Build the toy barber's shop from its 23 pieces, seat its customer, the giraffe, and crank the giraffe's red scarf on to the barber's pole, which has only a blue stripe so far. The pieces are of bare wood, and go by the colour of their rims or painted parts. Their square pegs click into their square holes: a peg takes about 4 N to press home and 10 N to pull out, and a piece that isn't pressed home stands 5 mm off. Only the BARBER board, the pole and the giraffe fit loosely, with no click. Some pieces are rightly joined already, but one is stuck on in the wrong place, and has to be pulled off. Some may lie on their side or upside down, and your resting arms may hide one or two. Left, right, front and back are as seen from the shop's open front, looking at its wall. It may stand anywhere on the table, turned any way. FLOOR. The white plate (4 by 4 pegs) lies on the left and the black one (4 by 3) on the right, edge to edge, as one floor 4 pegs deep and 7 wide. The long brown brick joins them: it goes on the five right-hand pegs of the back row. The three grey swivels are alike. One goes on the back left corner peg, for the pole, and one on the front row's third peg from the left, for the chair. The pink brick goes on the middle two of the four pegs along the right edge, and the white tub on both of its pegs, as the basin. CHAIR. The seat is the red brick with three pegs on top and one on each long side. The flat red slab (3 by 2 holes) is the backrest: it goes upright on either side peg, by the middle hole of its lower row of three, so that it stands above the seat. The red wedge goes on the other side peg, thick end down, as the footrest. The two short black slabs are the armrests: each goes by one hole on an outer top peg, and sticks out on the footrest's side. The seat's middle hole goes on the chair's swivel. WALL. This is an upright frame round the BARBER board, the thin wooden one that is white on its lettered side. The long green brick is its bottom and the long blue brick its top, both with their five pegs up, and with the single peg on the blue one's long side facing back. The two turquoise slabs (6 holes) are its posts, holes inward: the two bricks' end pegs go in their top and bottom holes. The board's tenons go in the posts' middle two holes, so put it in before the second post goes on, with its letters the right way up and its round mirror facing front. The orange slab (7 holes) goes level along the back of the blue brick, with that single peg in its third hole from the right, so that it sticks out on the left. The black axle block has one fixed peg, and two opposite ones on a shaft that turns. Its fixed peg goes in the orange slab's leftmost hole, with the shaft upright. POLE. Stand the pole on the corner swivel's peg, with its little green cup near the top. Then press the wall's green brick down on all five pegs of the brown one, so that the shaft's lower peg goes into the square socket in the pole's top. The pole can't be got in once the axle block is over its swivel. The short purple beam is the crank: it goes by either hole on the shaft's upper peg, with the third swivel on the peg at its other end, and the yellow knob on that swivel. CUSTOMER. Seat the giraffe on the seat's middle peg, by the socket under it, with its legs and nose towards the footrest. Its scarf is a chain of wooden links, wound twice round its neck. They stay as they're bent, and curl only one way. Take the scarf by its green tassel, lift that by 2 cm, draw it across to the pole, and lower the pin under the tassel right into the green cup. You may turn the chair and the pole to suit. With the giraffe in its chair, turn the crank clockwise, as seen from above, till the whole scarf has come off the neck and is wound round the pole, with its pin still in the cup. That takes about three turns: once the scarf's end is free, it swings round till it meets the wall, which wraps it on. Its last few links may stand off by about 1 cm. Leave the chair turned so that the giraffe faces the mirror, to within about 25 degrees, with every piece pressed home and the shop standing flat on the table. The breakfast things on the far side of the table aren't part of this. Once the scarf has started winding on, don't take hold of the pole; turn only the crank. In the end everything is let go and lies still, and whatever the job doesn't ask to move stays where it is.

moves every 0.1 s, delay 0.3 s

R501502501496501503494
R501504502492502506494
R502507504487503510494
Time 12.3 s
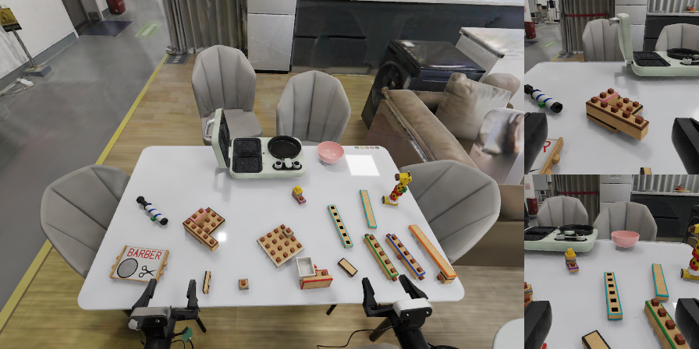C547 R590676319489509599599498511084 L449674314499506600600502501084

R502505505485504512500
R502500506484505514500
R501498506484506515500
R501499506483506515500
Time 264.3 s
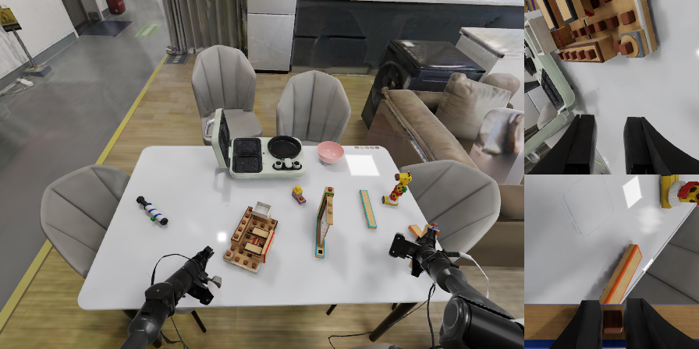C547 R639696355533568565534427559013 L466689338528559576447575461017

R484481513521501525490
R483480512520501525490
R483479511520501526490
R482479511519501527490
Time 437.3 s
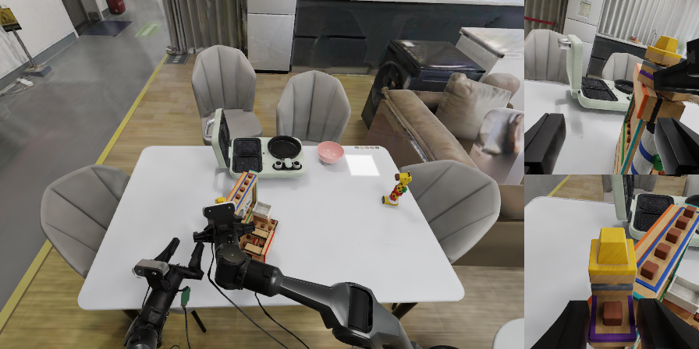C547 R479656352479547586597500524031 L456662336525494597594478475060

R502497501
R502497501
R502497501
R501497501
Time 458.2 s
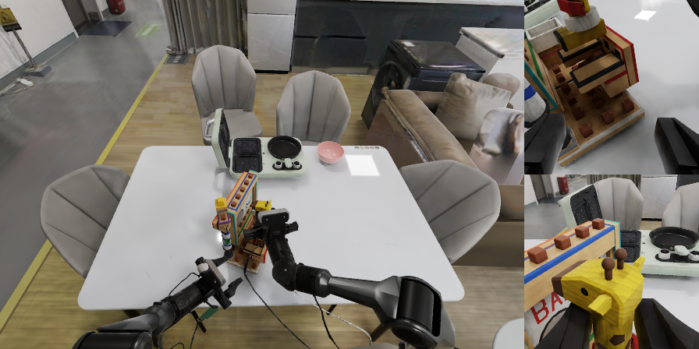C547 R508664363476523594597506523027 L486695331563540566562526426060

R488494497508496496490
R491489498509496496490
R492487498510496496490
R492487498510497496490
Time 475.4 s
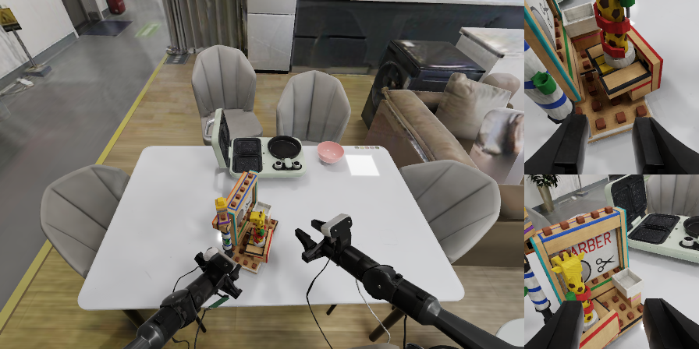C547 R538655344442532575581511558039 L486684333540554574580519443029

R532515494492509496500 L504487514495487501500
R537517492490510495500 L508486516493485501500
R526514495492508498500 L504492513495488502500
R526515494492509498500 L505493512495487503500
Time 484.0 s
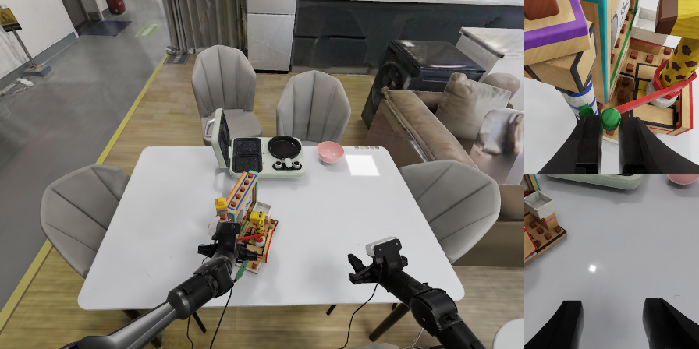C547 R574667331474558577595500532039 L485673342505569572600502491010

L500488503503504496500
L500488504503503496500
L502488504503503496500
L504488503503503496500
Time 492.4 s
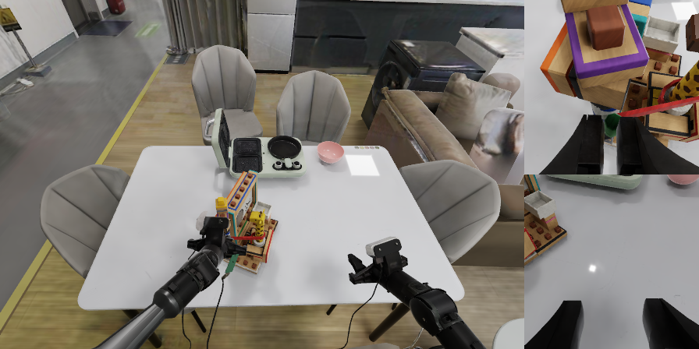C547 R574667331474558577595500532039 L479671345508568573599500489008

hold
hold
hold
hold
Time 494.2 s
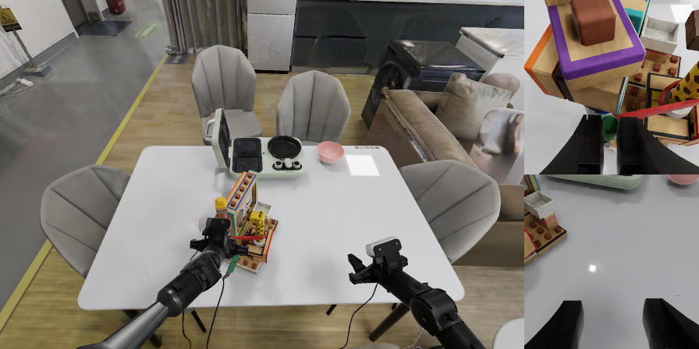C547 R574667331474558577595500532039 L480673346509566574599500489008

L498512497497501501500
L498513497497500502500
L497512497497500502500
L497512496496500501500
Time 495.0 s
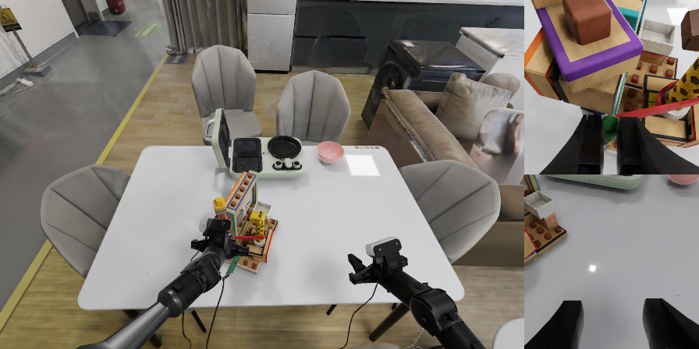C547 R574667331474558577595500532039 L481674346510566575599499488008

L497511497497499501500
L496511497497499502500
L496506497497499502500
L496501497497499502500
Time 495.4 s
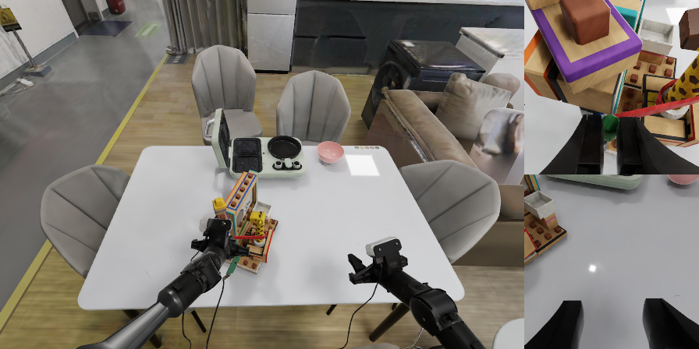C547 R574667331474558577595500532039 L481674346510566575599499487008

L494502495497499502500
L491503493497499501500
L491503494497498501500
L492503494498498500500
L493503495
L493503495
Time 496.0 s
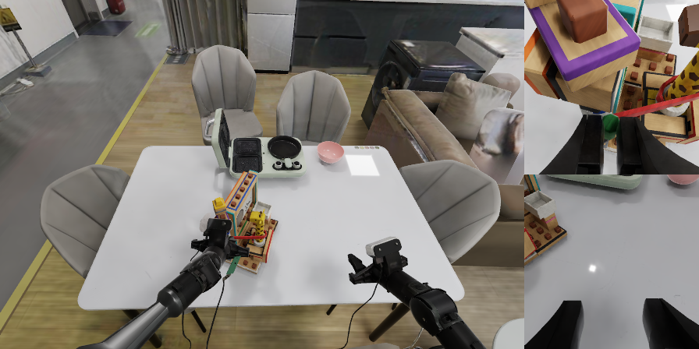C547 R574667331474558577595500532039 L481674346511567574599500486008

L494502496
L494502496
L495502496
L496502497
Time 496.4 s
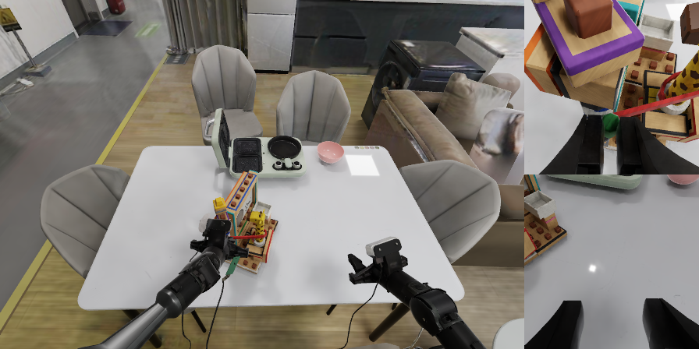C547 R574667331474558577595500532039 L481674345511567574599499486008

L498500499
L500497501
L501496502
L502495502
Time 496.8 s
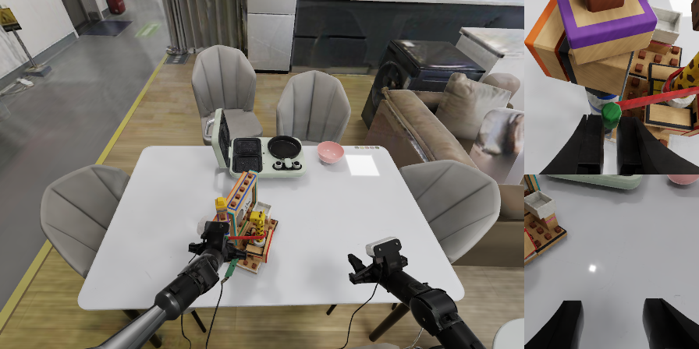C547 R574667331474558577595500532039 L479675344509569572599499488008

L502495502
L502496502
L502496502
L502496502
L501496502
L501496502
L501497501
L501497501
L501498501
L501498501
hold
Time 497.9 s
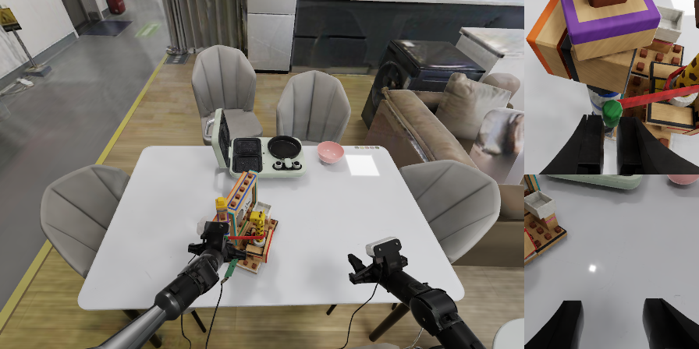C547 R574667331474558577595500532039 L479676344509569572599500488008

hold
hold
hold
hold
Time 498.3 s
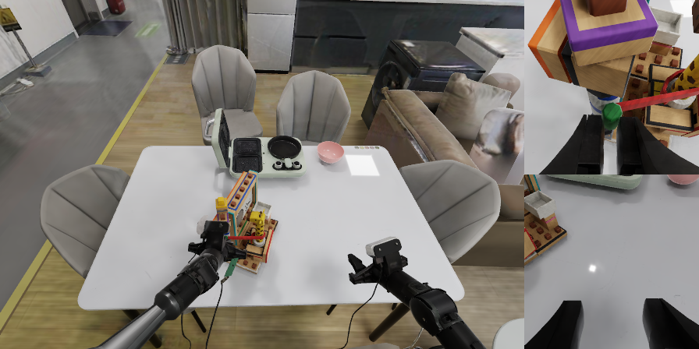C547 R574667331474558577595500532039 L479675344509568573599499488008

hold
L501494501
L503487502
L503489503
L502497502
L500503501
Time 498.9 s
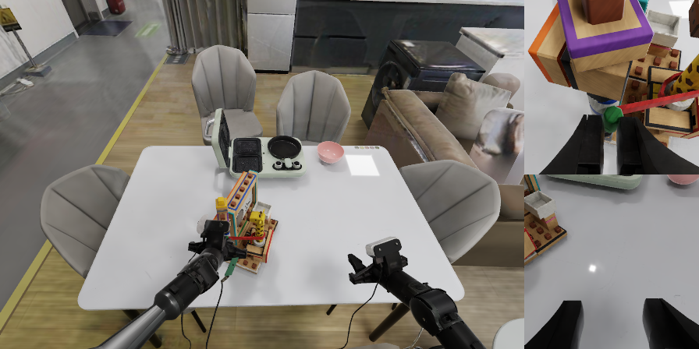C547 R574667331474558577595500532039 L480673345509568573599500488008

L500505500
L500505499
L500506499
L500506499
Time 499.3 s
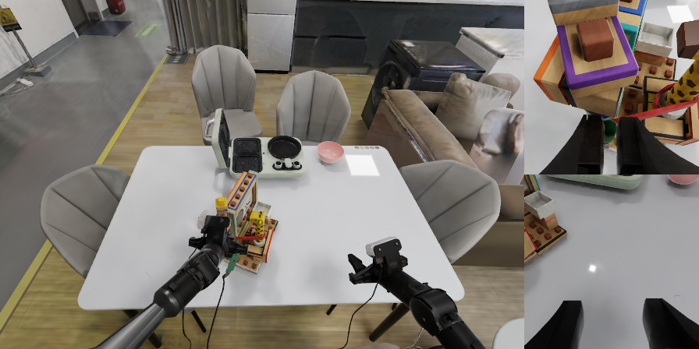C547 R574667331474558577595500532039 L480670346510567574599500488008

L500506499
L500505499
L500503500
hold
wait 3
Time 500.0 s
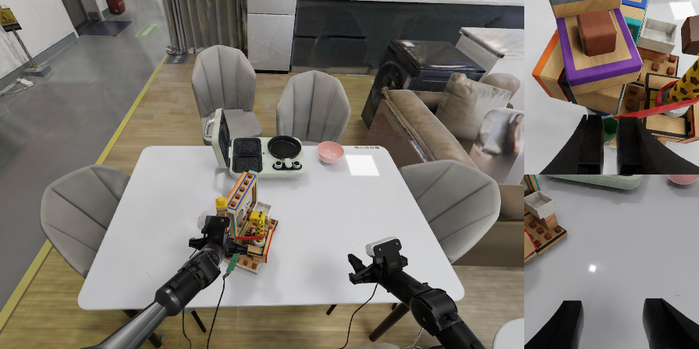C547 R574667331474558577595500532039 L480671346509568573599499488008

L500502500
L500504499
L500505499
L500507499
L500510499
L501511500
L501508500
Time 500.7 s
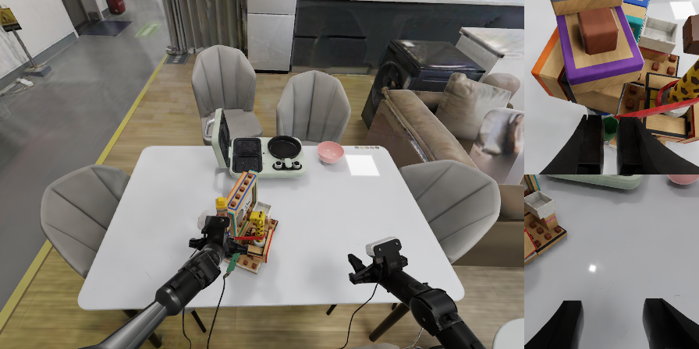C547 R574667331474558577595500532039 L480672346509568573599499489008

L501508500
L501509499
L501510499
L500511499
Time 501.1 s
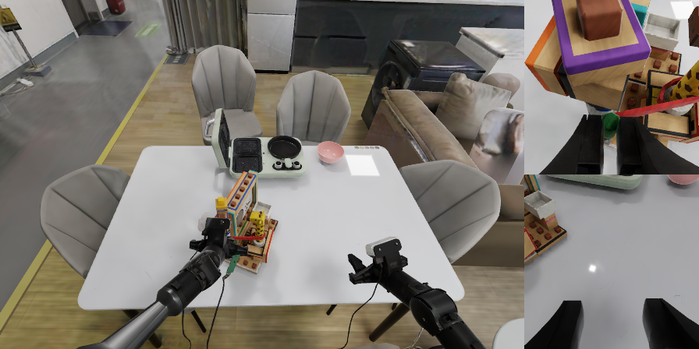C547 R574667331474558577595500532039 L480674346509568573599499489008

L499512498
L499512498
L498512498
L498512497498501502500
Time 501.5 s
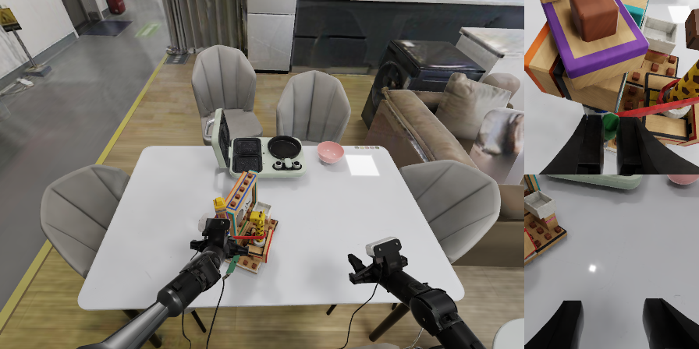C547 R574667331474558577595500532039 L481674346510567574599498489008

L498512497498501503500
L497512497498501503500
L497512497497501503500
L497511497497500503500
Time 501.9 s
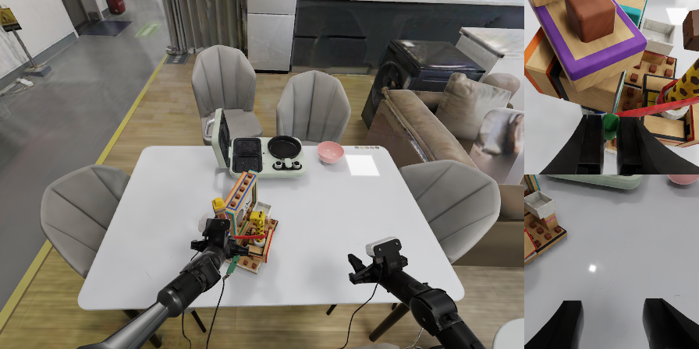C547 R574667331474558577595500532039 L481674346510566574599497489008

L497511497497500502500
L497511497497500502500
L497506497497500502500
L497501497497500502500
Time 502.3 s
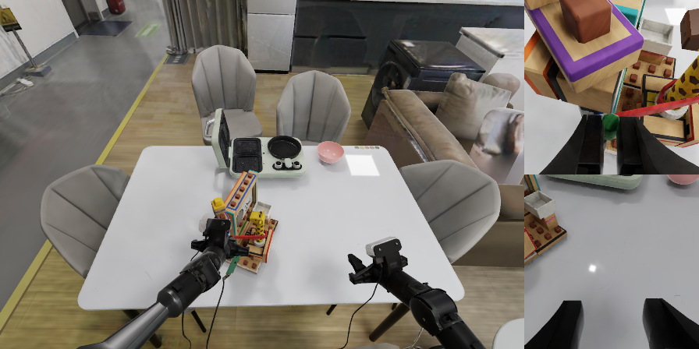C547 R574667331474558577595500532039 L481674346511566575599498488008

L495501495497499502500
L492502494498499501500
L493502495
L493502495
L494502496
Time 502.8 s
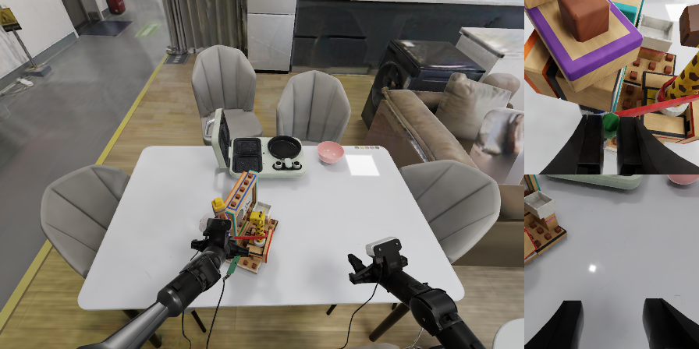C547 R574667331474558577595500532039 L481674346511567573599499487008

L495502496
L495502496
L495502496
L496502497
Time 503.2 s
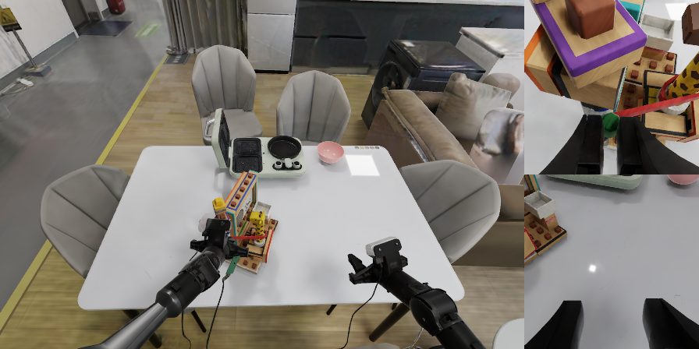C547 R574667331474558577595500532039 L481674346511567573599499487008

L497502497
L498502498
hold
hold
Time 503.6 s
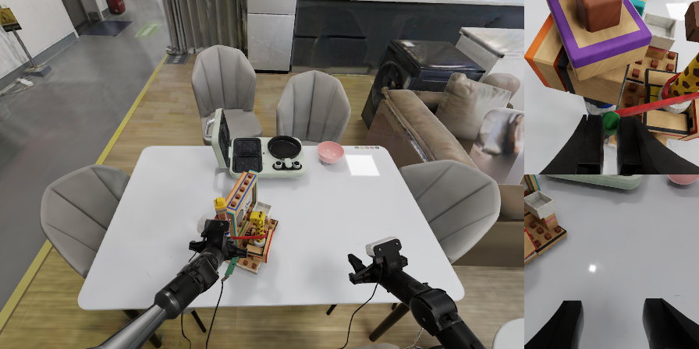C547 R574667331474558577595500532039 L480674345510567573599499487008

hold
L501498501
L501498501
hold
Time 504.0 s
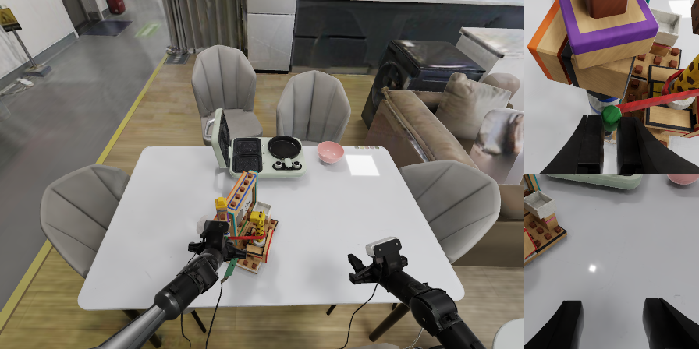C547 R574667331474558577595500532039 L479675344510568573599499488008

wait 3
L501499500500500500519
L501499500500501500519
L502499500501501499509
L502499501
L501497495
L501496488
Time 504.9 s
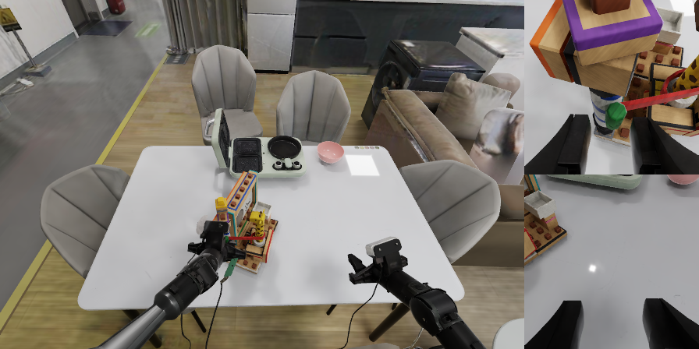C547 R574667331474558577595500532039 L479675344509569572599500488026

L500496484
L499498484
L499499486
L499500489
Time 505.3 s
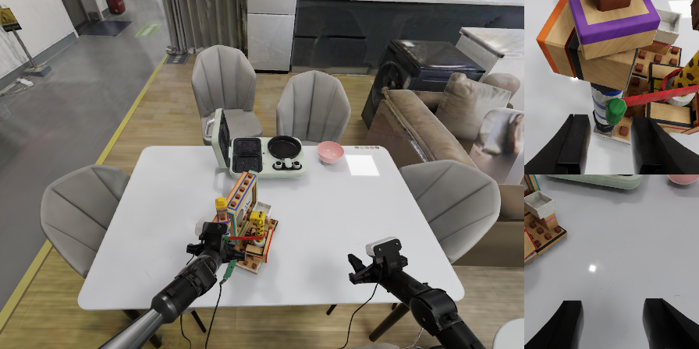C547 R574667331474558577595500532039 L479674342510568573599499488026

L499500491
L499500492
L499500491
L499500491500500502500
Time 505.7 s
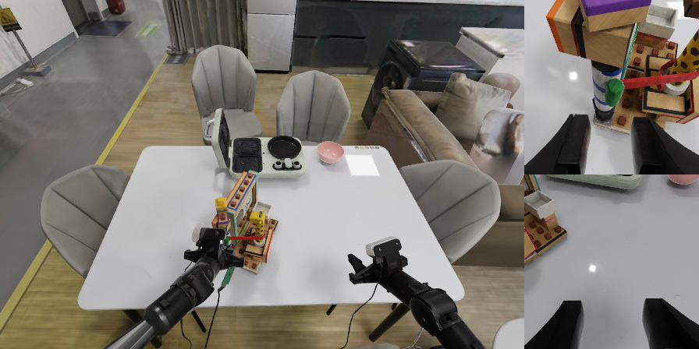C547 R574667331474558577595500532039 L478673338510568573599498488026

L499501494
L500502497
L500502499
L501502500
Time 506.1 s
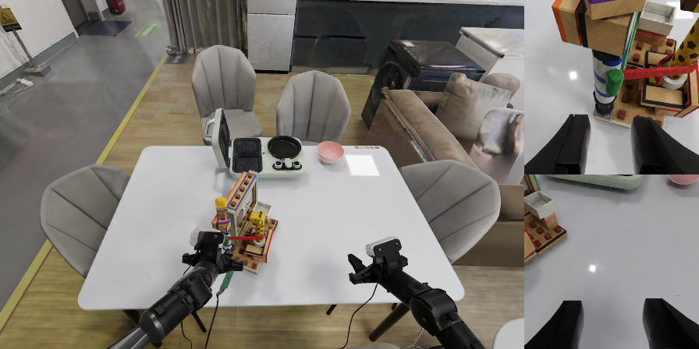C547 R574667331474558577595500532039 L478673335510568573599498488026

L500502500
L500502500
L500502500
hold
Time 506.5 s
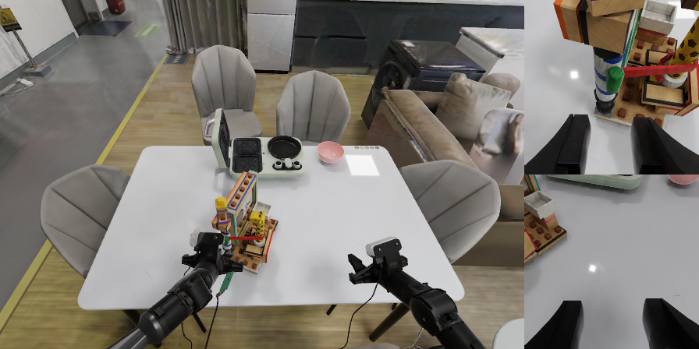C547 R574667331474558577595500532039 L478672335510568573599498489026

hold
hold
R492503509498496499512 L500491506502498501512
R483506517497492497512 L501480512504495502512
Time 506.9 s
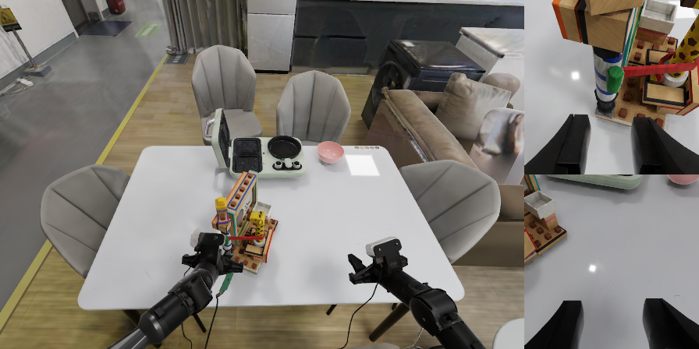C547 R574667331474558577595500532039 L478673335509568573599499488026

R475507526497489497517 L501468518508492502517
R471505531498487498512 L501462522510490502512
R473503527499489499505 L500466519509491502505
R472503527499488499512 L500466518510490501512
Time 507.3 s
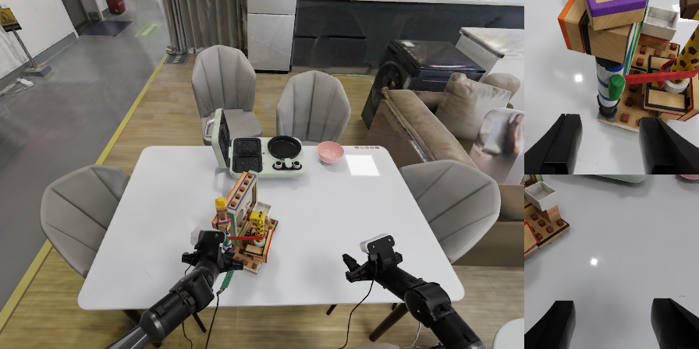C547 R572670334472562574593498537053 L478669336506566575600501491041

R471503527499488498512 L499464518511490501512
R471502527499487498506 L498463517511490500506
R470502527499487499507 L497467516510491500510
R468502527498487499507 L496471515509491500509
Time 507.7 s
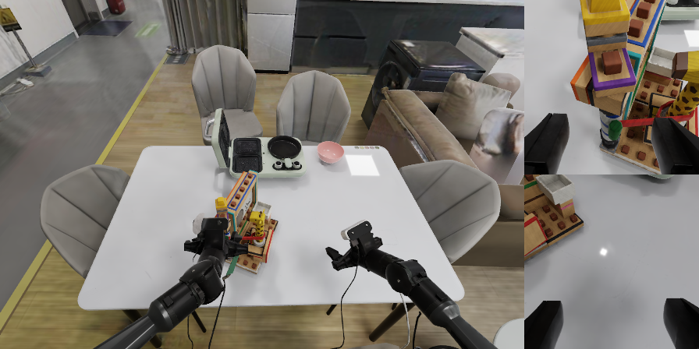C547 R563675344466567566587496549070 L479658342499558582600502500058

R468502526498487499500 L496475515509492501500
R467501525498486499500 L496481514507493501500
R466501523497485499500 L495486513506495501500
R465500522496485500500 L494489512505496502500
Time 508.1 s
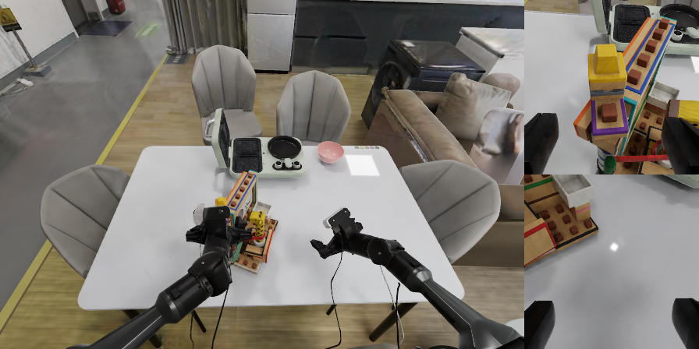C547 R554679354460570559580495560080 L479649347492549587600499509070

R464499521496485500500 L493491509504496502500
R463497520496484500500 L494491506503497502500
R464495518496484500500 L495492504503498501500
R464493516496484500500 L494492504502498502500
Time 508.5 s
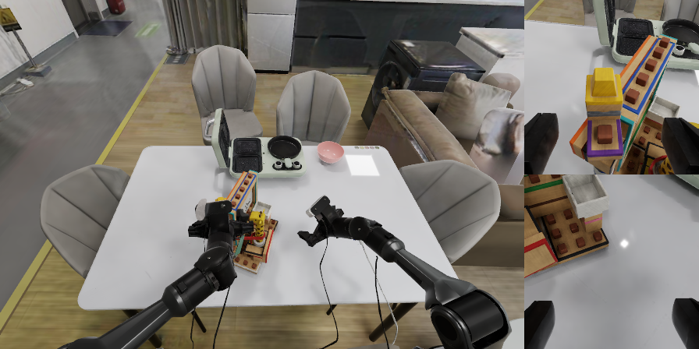C547 R545683366456574551570494571080 L480647350490546588599499512070

R464492516496484500500 L494493503502498502500
R469489512497486500500 L494493503502498502500
R470487510497486500500 L495495502502498502500
R472483508497486500500 L495496502
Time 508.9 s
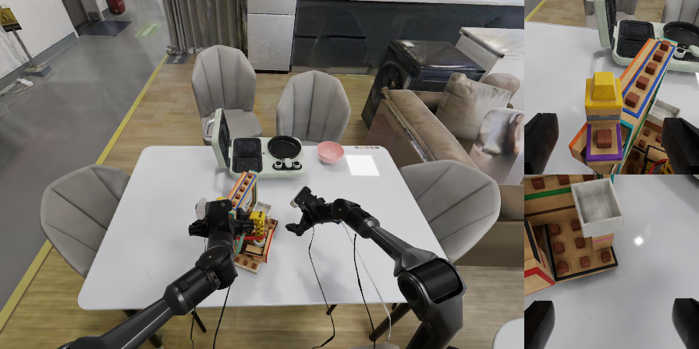C547 R533690377451578538557496582080 L480646351489545589599498513070

R474480505498487501500 L497498501
R478479500498489501500 L498499500
R480477497499491502500
R482475495499492502500
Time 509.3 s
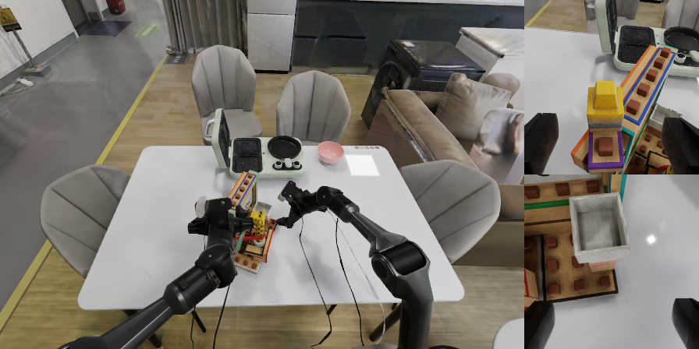C547 R527694385450581530549497587080 L479645351488543589599499514070

R484473493499493503500
R487470491500494503500
R488468489500495503500
R488468489501496503500
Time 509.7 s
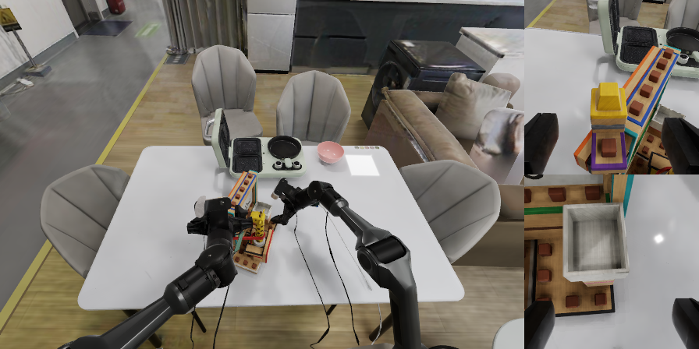C547 R522698389450583525542498591080 L479644351487543589599499514070

R487469489500496504500
R487469489500496504500
R488467488500496504500
R490465487501497504500
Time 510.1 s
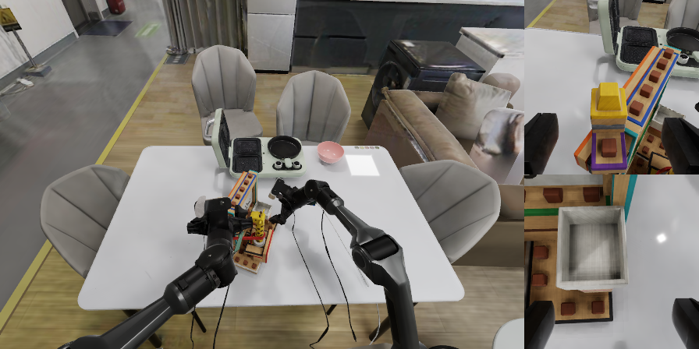C547 R520700390450583523540498592080 L479644351487543589599499514070

R492462486501497504500
R493461486501497504500
R493461486501497504500
R493461486501497504500
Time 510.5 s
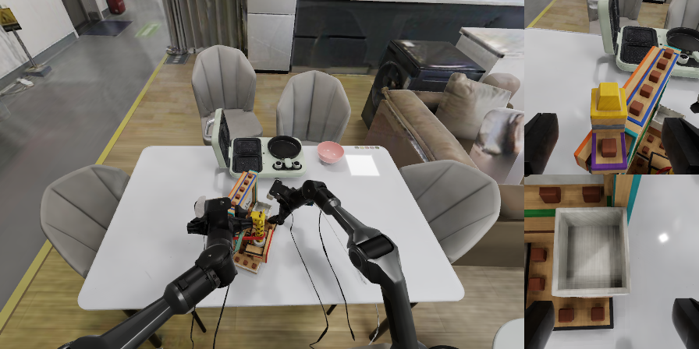C547 R519702391450584522539499592080 L479644351487543589599499514070

R493463489502498504500
R494468493502499504500
R496478496502499503500
R499490498
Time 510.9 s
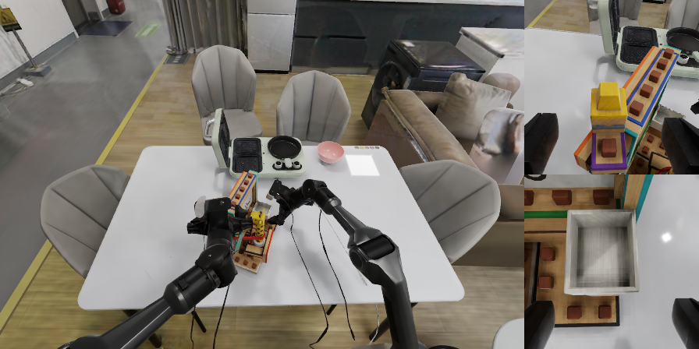C547 R518699389449584520537500593080 L479644351487543589599499514070

R500497499
hold
hold
hold
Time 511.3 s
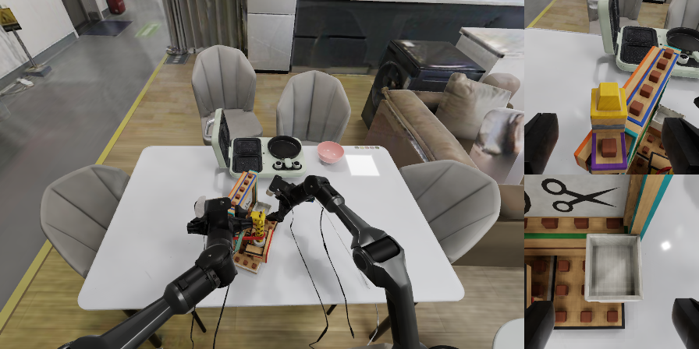C547 R517692387447582521537500593080 L479644351487543589599499514070

hold
hold
R497509502 L499502505
R493516505 L499504509
R490522507499501500500 L499506513
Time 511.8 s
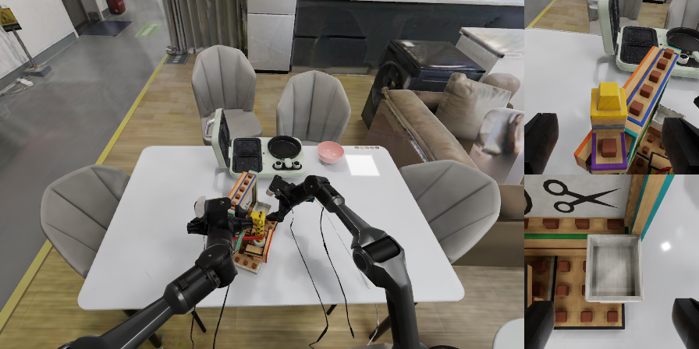C547 R517692387447582521536499593080 L479644351487543589599499514070

R489525508 L501506513
R489522509 L502505512
R492515508 L502503509
R494510508 L502503509
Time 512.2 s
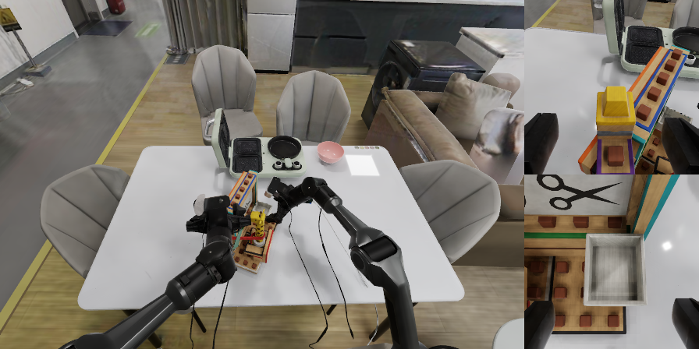C547 R515696388447582520536500593080 L477646354485544589599501516070

R495507507 L502502508
R495507506 L502503508
R495507506 L502502508501501497500
R496505505 L502502508
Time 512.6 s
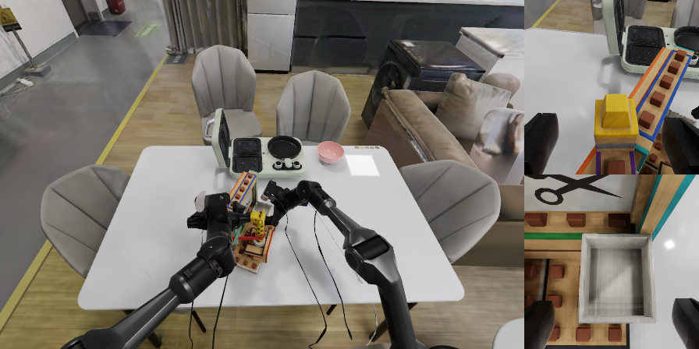C547 R513701389447582520536501593080 L477648357485544589599501516070

R498503505 L502502508
R499502505 L502501505
R499501505 L503499502
R499501504 L503498500
